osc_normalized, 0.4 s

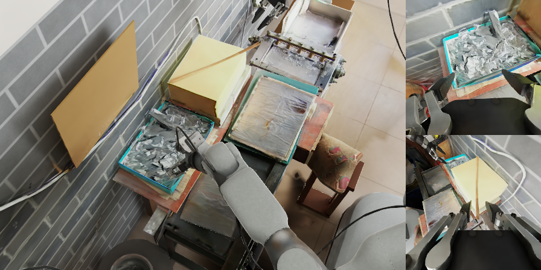R 666 -301 297, 35 57 -74, 85 -53 0, 35. L 693 189 114, 55 -15 -82, -30 -95 -3, 100. Camera 338 692 1301, 24 -45 -86, -88 -48 0

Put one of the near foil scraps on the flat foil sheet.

[0.000, 0.000, 0.000, 0.000, 0.000, 0.000, 0.29, 0.106, -0.036, -0.187, -0.005, -0.002, 0.002, -1.00]
